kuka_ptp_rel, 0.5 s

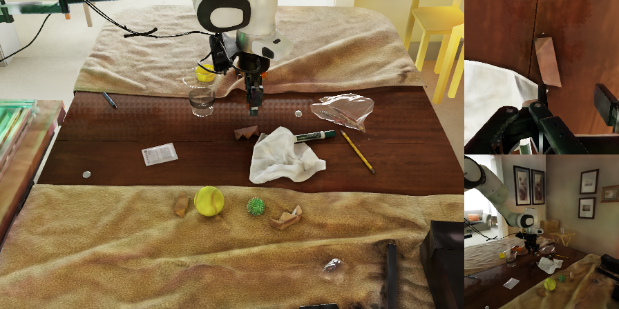R joints 24 43 -9 -92 7 133 5, 659 201 84, -1 -1 -100, -16 99 -1, 49. Camera 661 -840 834, -4 75 -66, 100 5 0

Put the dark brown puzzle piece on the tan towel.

PTP_REL {A1 -1.10, A2 1.17, A3 0.48, A4 -0.29, A5 0.28, A6 1.37, A7 -1.30}
GRIP(50.4)
